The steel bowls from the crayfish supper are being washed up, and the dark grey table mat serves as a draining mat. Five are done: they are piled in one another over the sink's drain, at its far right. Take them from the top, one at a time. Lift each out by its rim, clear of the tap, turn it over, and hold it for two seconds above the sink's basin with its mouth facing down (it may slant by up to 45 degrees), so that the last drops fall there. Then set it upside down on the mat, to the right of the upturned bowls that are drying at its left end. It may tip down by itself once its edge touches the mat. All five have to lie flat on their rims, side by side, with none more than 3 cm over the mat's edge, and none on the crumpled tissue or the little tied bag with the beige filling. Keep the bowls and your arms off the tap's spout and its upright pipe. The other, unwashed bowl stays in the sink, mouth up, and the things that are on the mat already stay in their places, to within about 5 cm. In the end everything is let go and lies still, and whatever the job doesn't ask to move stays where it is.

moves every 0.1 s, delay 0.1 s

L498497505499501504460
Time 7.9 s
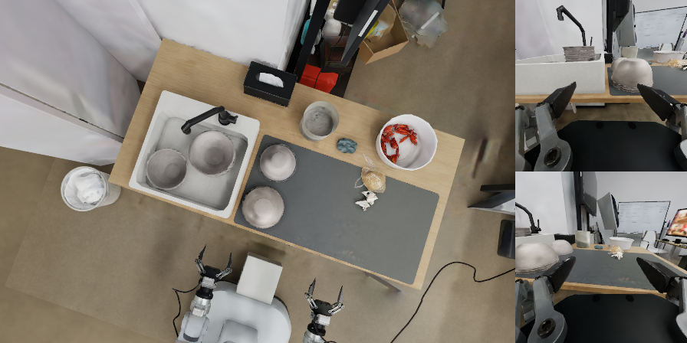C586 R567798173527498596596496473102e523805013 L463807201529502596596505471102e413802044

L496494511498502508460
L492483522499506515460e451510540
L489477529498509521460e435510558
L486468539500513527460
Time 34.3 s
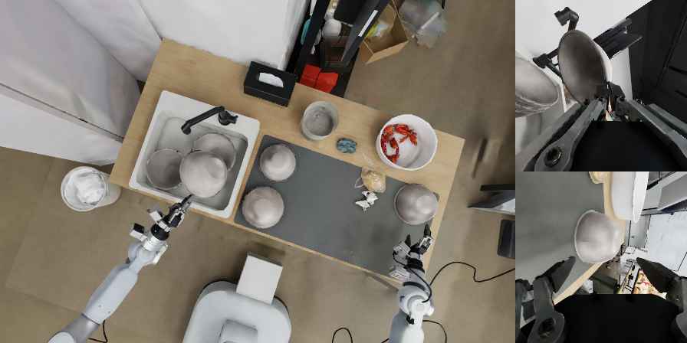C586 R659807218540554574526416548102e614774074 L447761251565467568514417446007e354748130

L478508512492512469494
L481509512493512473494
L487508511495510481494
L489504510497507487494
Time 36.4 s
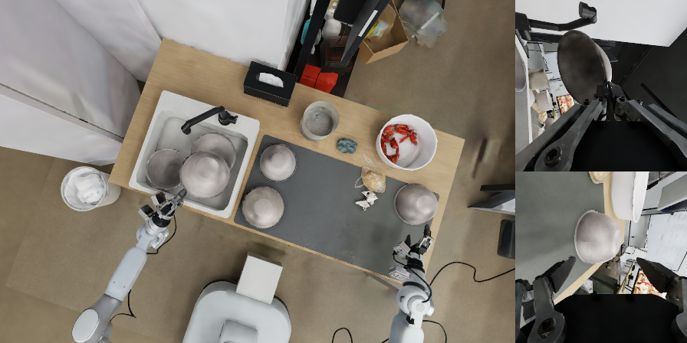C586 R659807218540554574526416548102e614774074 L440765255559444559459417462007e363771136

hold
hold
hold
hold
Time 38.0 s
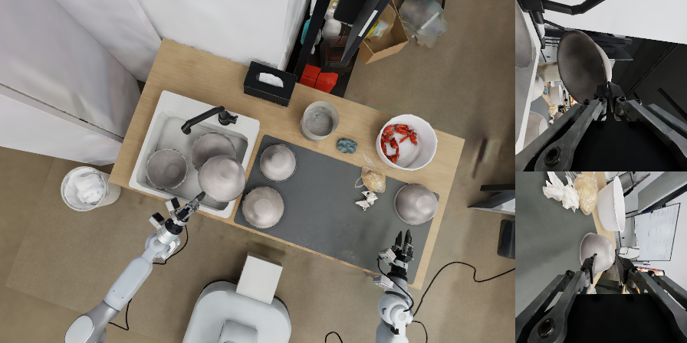C586 R640801215538540583538411525034e610781063 L459765252564462567471408475007e360767133

R431485488520498514500e466543475 L570488474488502507494
R432484488520498515500e459547478 L570487474489502507494e514524508
R433484488520498515500 L571487474489502507494e524537513
R433483488520497515500 L568485476489501506494
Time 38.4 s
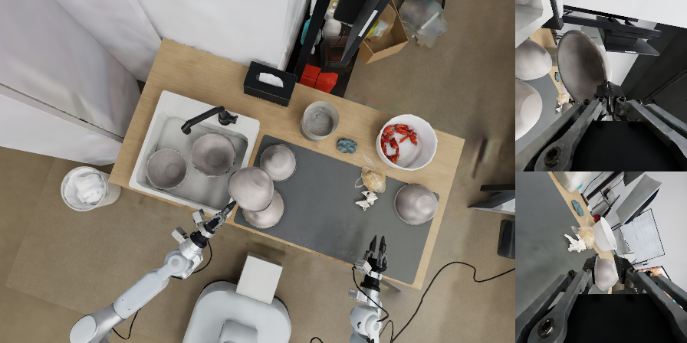C586 R612795212531521593555416501031e597797053 L486764244567484572484401493007e364772136

R433485488519497516500 L568484476489501507494
R433486488518496516500 L569484475489502507494e552532540
R432486489519496516500 L570486474489502507494e563529544
R433487492519495516500e444528494 L561487478490501506494
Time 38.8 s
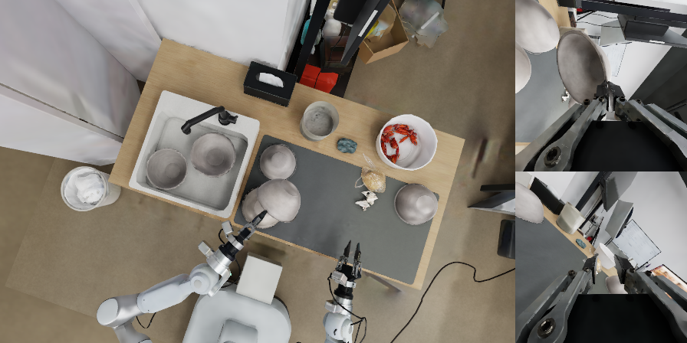C586 R586788208524500597572433482031e579810047 L512763235567507574497401512006e380784148

R432488495518495517500e444525499 L553487480492502506494
R442487501516495516500 L538491485494501505494e544503527
R449488505514494514500 L526494490496501503494e537508515
R467492508510495509500 L513497495
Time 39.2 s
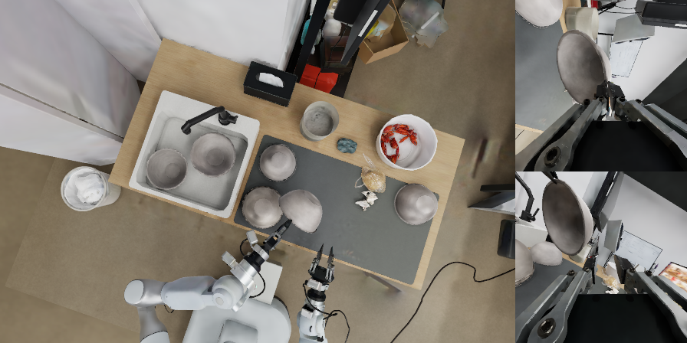C586 R560781207519480596586456474031e560819047 L530760228567521571505403524006e400787162

R477494509508496507500 L503496501
R491496506504498504500 L500497502
R496500503e506499504 L500498501e506506498
Re509498502 L501498500e506506498
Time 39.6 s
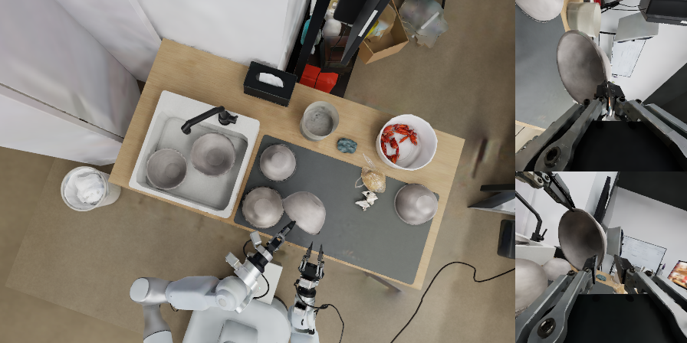C586 R552779209517473595591466474031e554821051 L532760228567522571505403525006e404789163

hold
hold
hold
hold
hold
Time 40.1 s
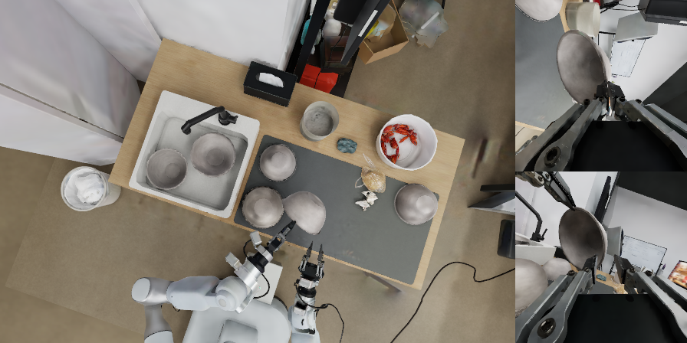C586 R552779210516473595590466475031e556821051 L532760228567522571505403525006e405790162

hold
hold
hold
R502498506
R503496513
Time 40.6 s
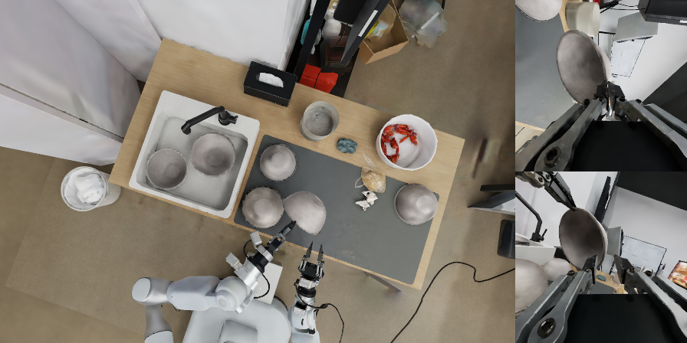C586 R552778210516473595590466474031e557821052 L532760228567522571505403525006e405790162

R504494518501500501500
R504494519e510500523
R503495517e514498520
R502495514
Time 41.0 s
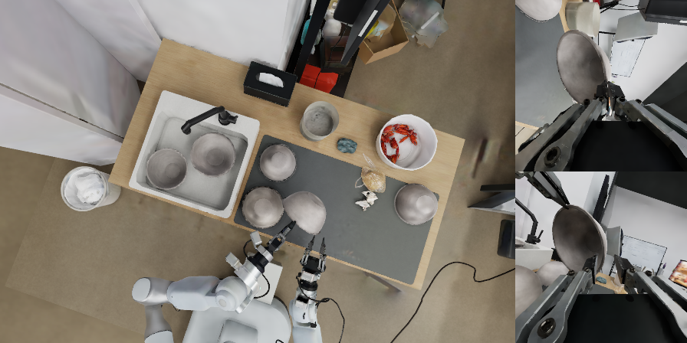C586 R554776216517472595591467474031e558822058 L532760228567522571505403525006e405790162

R501498508
R500500503
hold
hold
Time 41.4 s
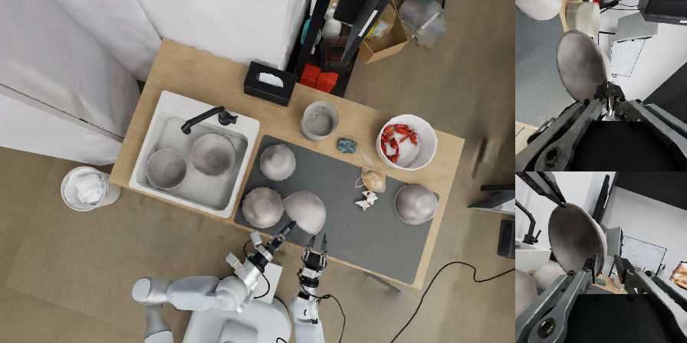C586 R555775219517472594591467474031e560821062 L532760228567522571505403525006e405790162

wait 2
R500500500500500500469
R500500500500500500469
R500500500500500500480
R501500500500500500495e505498501
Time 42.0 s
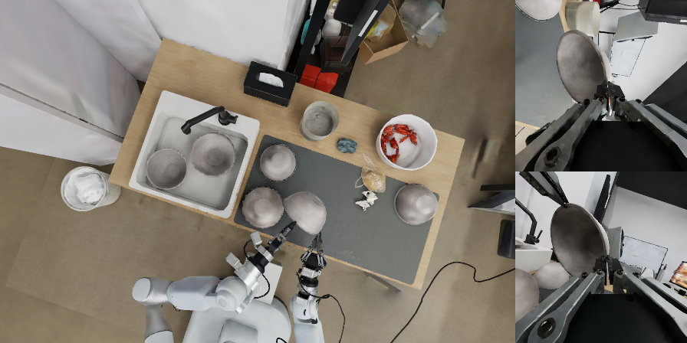C586 R554775219516472595591467475006e560821062 L532760228567522571505403525006e405790162

R501500500500500500495e505498501
R502499500500500500495
hold
hold
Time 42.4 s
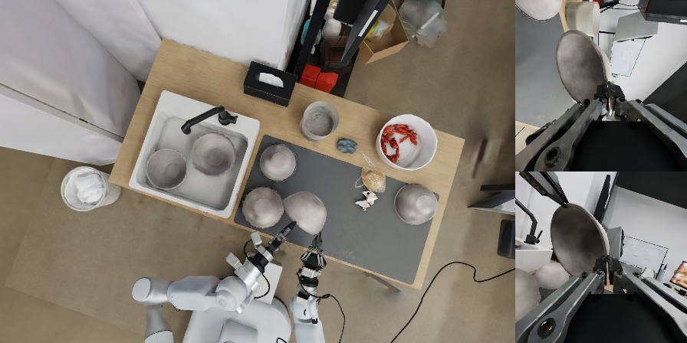C586 R554775219516472595591467475006e561821062 L532760228567522571505403525006e405790162

L499500500500499500514
L499500500500499500512
L500500500500500500509
L502500498
L501500499
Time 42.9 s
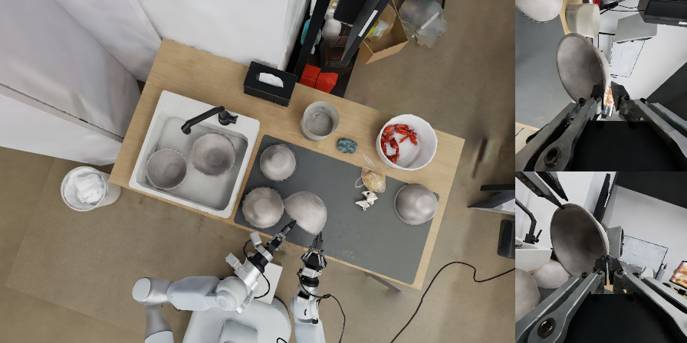C586 R555776219517473595591467475006e561821062 L532759228566522571505403525016e405790162

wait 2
L495499494
L490497489
L481498489504503505500e484505487
L474501491508505509500e475502483
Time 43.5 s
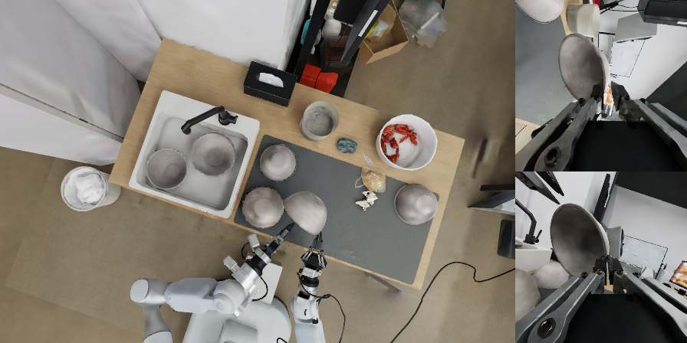C586 R554776219517473595591467475006e562821062 L529759225567522571507403524016e401789161

R507501497499502497495e513495498 L466507504514509516500
R515502495498503494495e518493494 L464513513520514524500
R529504491495504490495 L460517522522514527500
R540505487494506487495 L461517523522514526500
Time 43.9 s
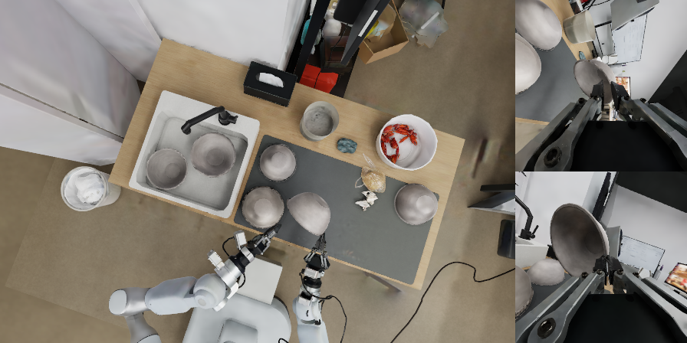C586 R559776218518474595588462473006e567818060 L517762226573525564535406498016e385783154

R554507481492507483495 L461516523522515526500e466470486
R560510478489507481495 L461518523522516526500e473473488
R566509476488508479495 L461516524522516525500
R564508476489507479495 L460517524521515526500
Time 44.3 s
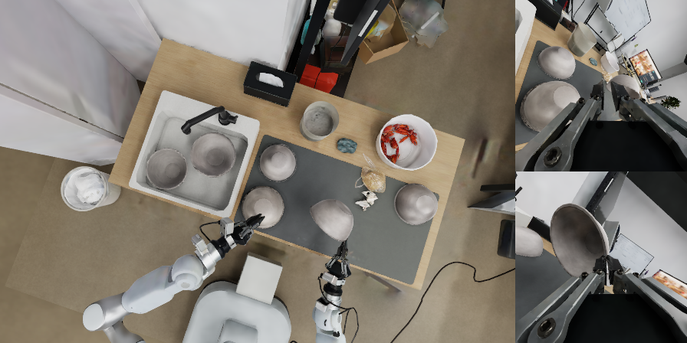C586 R581779211521481596574438472006e581809050 L503768234577533555560432457016e371771149

R564509476489507479495 L462517523521515526500
R565511476489508479495e525465471 L463516523521516525500
R566513477489509479495e520466475 L462517523520516526500e490468501
R567513478489509479495 L461516522520516526500e491466502
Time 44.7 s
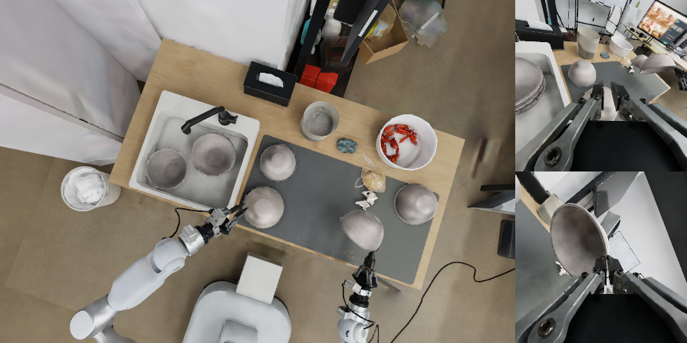C586 R607782201526488596549416476006e594794038 L489775242575544549562476426016e367762148

R568513479489509478495 L460515522520516527500
R569513480489509478495 L462515522520515527500
R567513481490508479495 L462513522519515527500
R564511482491508480495 L462513520518515528500
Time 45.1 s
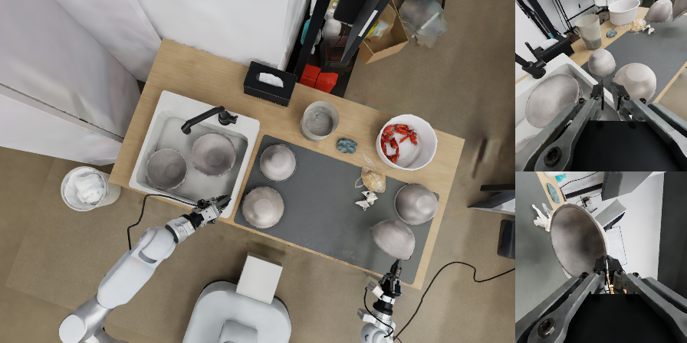C586 R633786193534493594519403486006e602781032 L473781250566558547542523412016e365752149

R551512486492507484495 L461512521518515529500
R539513489494505489495 L461512521518515529500
R521515494497503494495e499504501 L461513521516517529500
R509519496499502498495e495510501 L460514520514518529500
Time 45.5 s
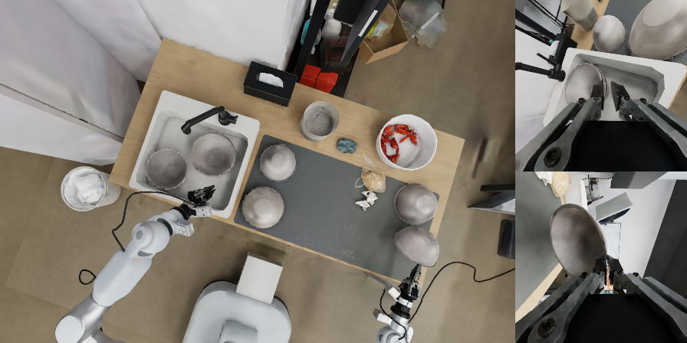C586 R651789188540493592498400494006e605774031 L458786259550570551504557418016e365747151

R501518499 L464512520511517525500
R502514499 L470511517508516520500
R502508499 L478508513505513514500
R502504499 L483506509502509510500
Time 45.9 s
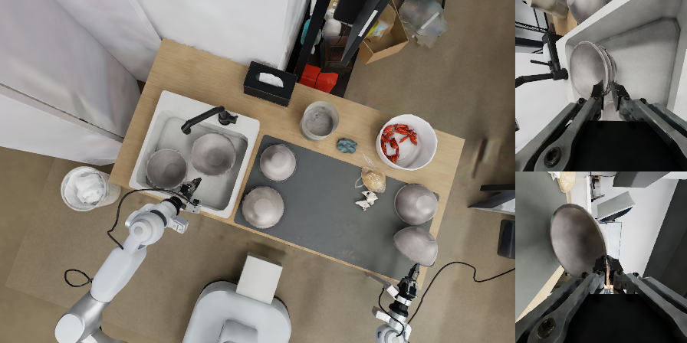C586 R652795188540493591497400494006e604777032 L445791266538577551465564431016e366744153

L491503505501504505500
R501502499 L497501503
R501502499
hold
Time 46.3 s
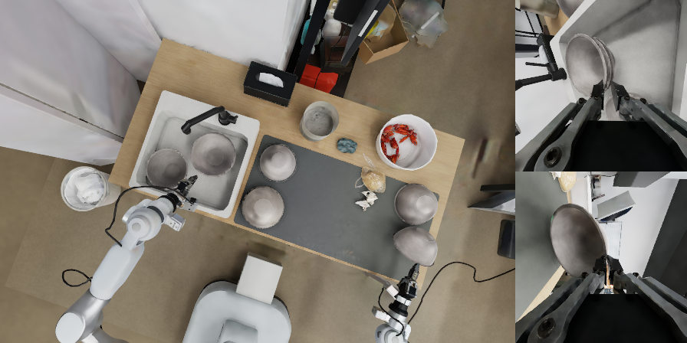C586 R652795188541493591497400494006e604777032 L442792267536578550457562434016e367744154

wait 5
R499498497497501502540 L502504502
R498495494495502503540 L503508505
R493496491492500504540 L505513507
R490501488489499505540 L505517507
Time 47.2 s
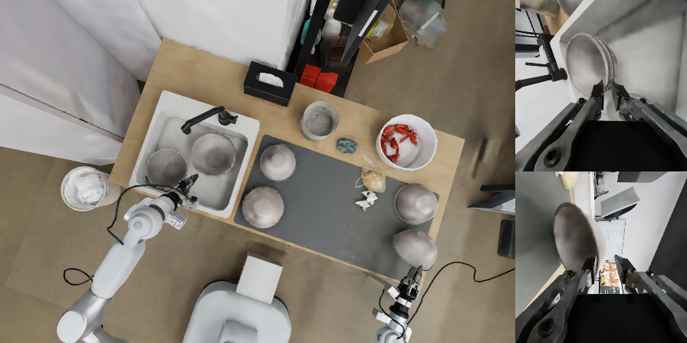C586 R652795185543500590500400499039e604774030 L443793269536578551457563435016e368744155

R490506487488499505540 L504516507
R490507489488499505540 L503514506
R493512493488499506529 L503512505
R495512497488499505516 L503512504
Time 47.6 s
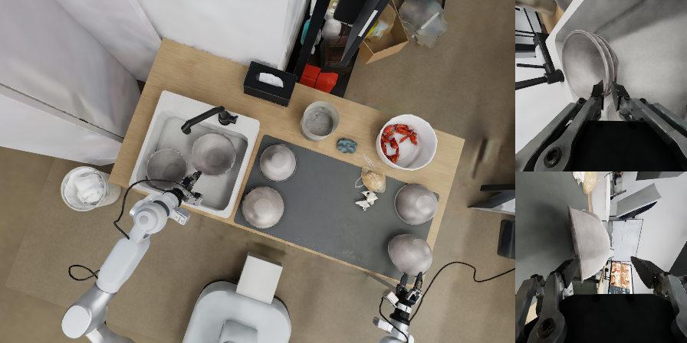C586 R650799180542519589508402517091e606765025 L445798272536578551457562435016e370745157

R497517500487500505506 L501508502
R497521502487500506500 L499504500
R496525502488499506500 L499502500
R498528500488499505500
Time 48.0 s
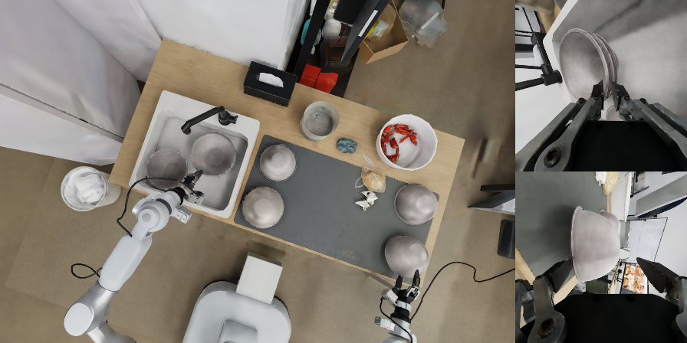C586 R649808179540538584517408534102e609759028 L446800273536578551457562435016e371746158

R500524501488499505500
R501516503488500505500
R499501497493500502500
R495491490
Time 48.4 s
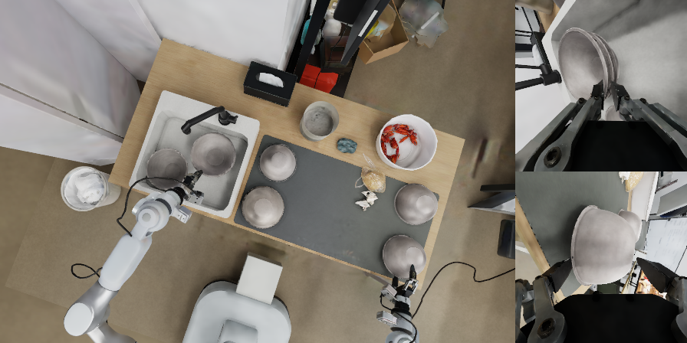C586 R649816179536554576523416549102e613752033 L445800273536578551457562435016e371746158

R489488482
R486483480
R487481481
R487483482
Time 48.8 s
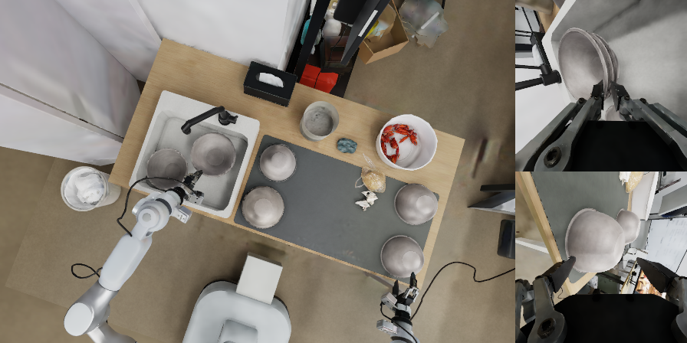C586 R646812171537555575523416550102e608759026 L445800273536578551457562435016e371746158

R489487486
R491490490
R494495495
R496498498
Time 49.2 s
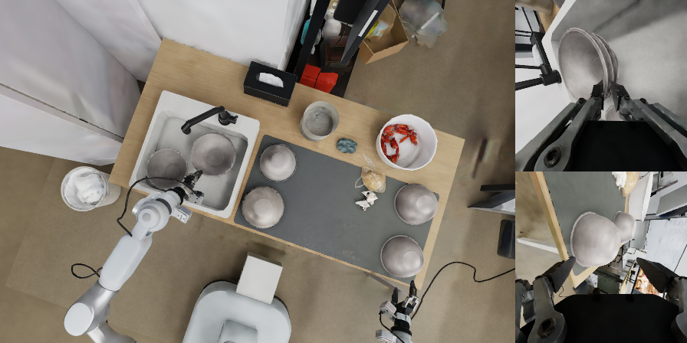C586 R643807166536554576523416549102e603763020 L445800273536578551457562435016e371746158

R497500500
R498500500
R498500500
R498500500
R498500500
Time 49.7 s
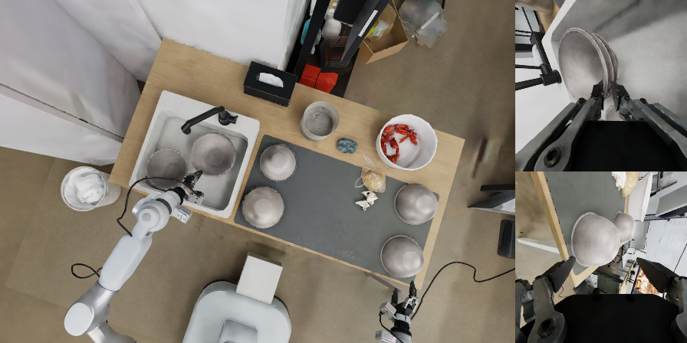C586 R643807166536554576523416549102e603763019 L445800273536578551457562435016e371746158

hold
hold
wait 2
L500500500500501500484
L500500500500501500484
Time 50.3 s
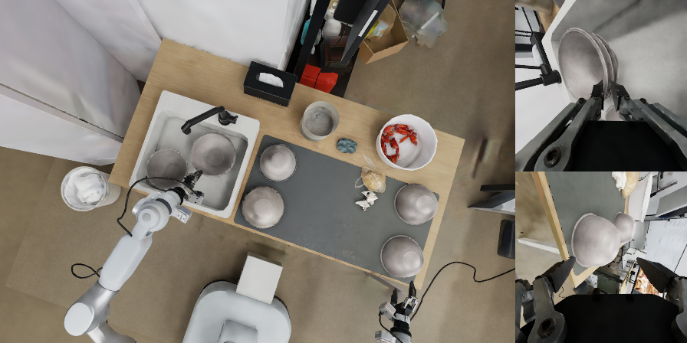C586 R643807166536554576523416549102e603763019 L446800273536578550457562435013e371746158

L500500500500500500490
L500500500500500500492
L500500500500500500492
L500500500500500500492
L500493500
L500487500
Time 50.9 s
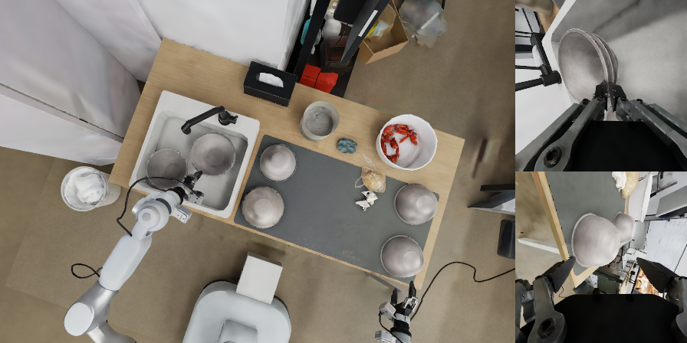C586 R642807166536554576523416549102e603763019 L445800273536579550456562435009e371746158

L501474498499498499492
L503463497499497497492
L509460491498487488492
L512465485496477479492
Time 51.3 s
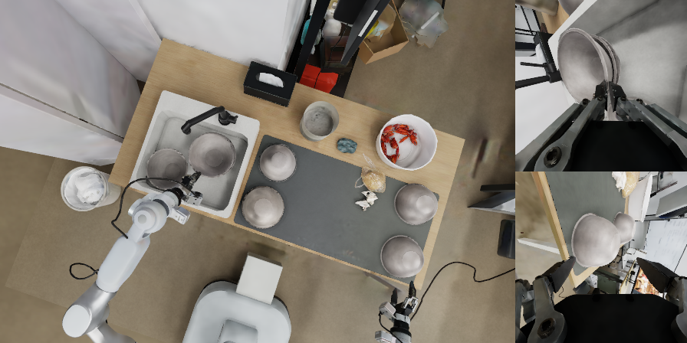C586 R642807166536554576523416549102e603763019 L446792271536579550463561430009e370745158

L513475481496475474492
L514484481497476472492
L511489481498479470492
L511489482499481469492
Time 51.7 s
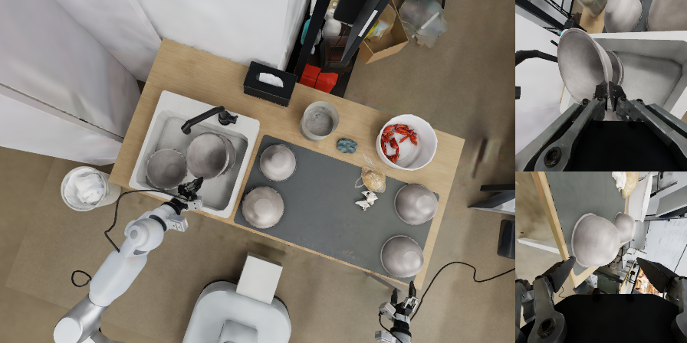C586 R642807166536554576523416549102e603763019 L451782265545566560515561422009e364746149

L507490484498482468492e481506466
L508489483497484467492
L506488485496487465492
L504486487495489465492
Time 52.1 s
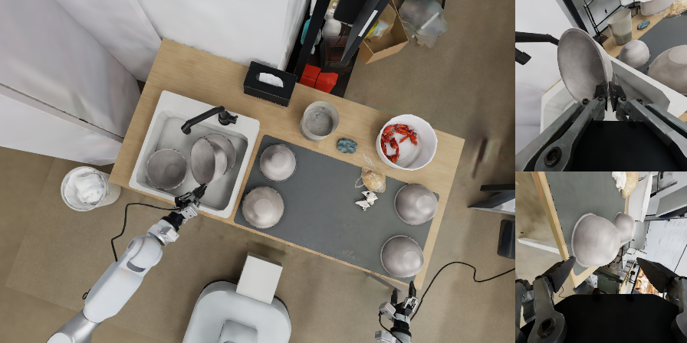C586 R642807166536554576523416549102e603763019 L454777259556543571560538430009e356747136

L500487490494490465492
L500486490493492464492
L497488491492495464492
L494489493492497464492
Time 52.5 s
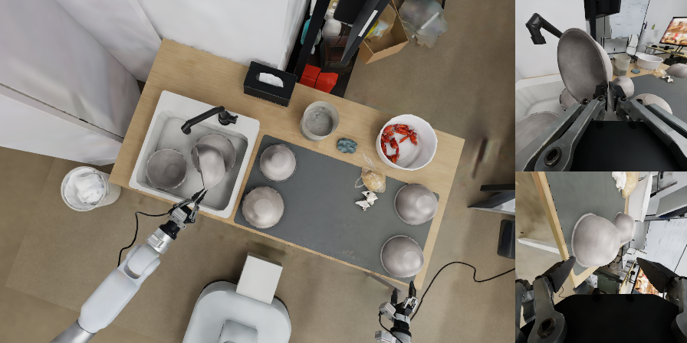C586 R642807166536554576523416549102e603763019 L455770255563517576578493437009e353742129

L490490495491499464492
L488492497491501464492
L485493500490503464492
L485495501490505464492
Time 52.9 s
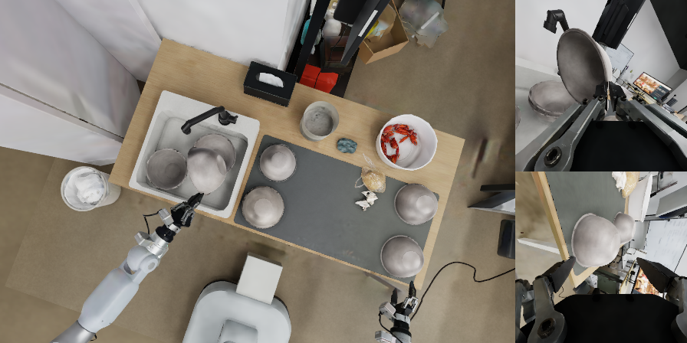C586 R642807166536554576523416549102e603763019 L453764252566492575560446441009e352742128

L483497503490507465492
L482500505490508465492
L481503507490511466492e509537510
L482506508491513466492e513545510
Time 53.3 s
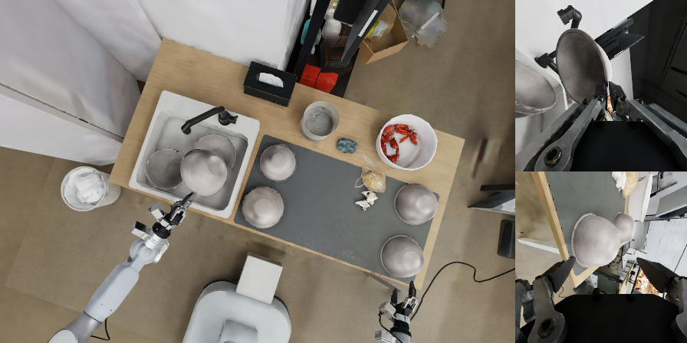C586 R642807166536554576523416549102e603763019 L448762252565468569515417447009e355750131

L479506511492512469492
L482506511494512473492
L486504510496509481492
L489503509498506487492
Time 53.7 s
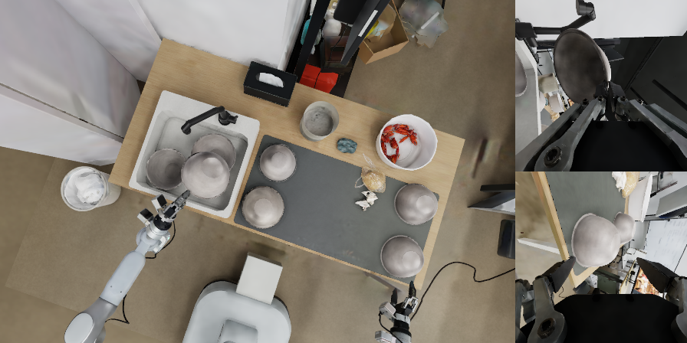C586 R642807166536554576523416549102e603763019 L443765255560449561469414459009e360765135

L492498506500503493492e508516501
L496498504e503510498
L497497501
L499498500
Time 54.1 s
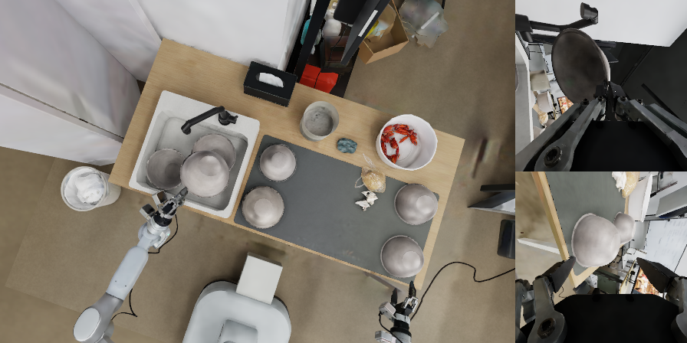C586 R642807166536554576523416549102e603763019 L441765256558444559460417461008e363771137

hold
hold
hold
hold
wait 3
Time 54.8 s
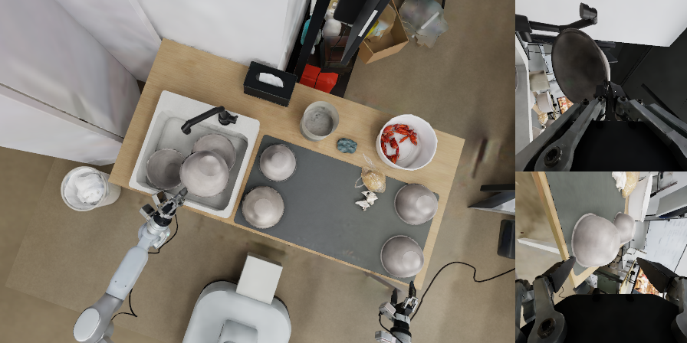C586 R642807166536554576523416549102e603763019 L441765256558444559460417461008e363771137

hold
hold
hold
hold
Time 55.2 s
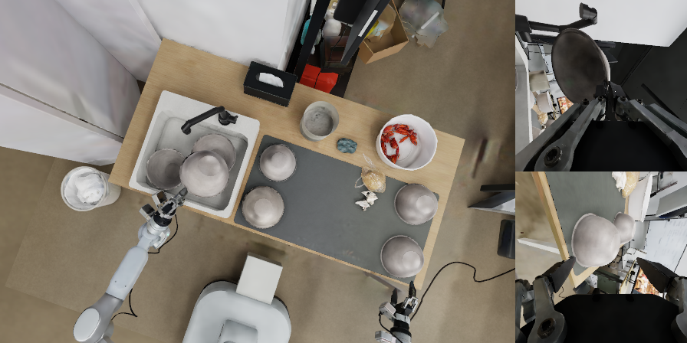C586 R642807166536554576523416549102e603763019 L441765256558444559460417461008e363771137

hold
hold
hold
hold
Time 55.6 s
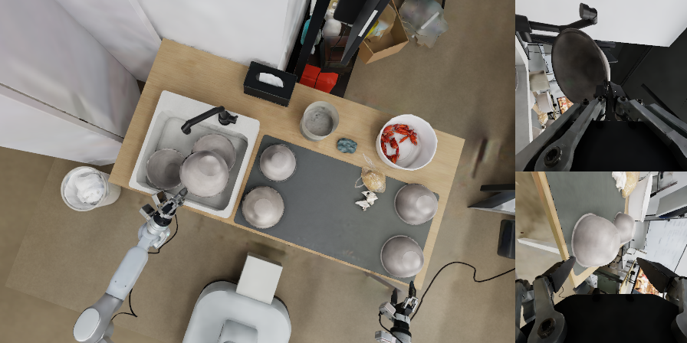C586 R642807166536554576523416549102e603763019 L441765256558444559460417461008e363771137

hold
hold
hold
hold
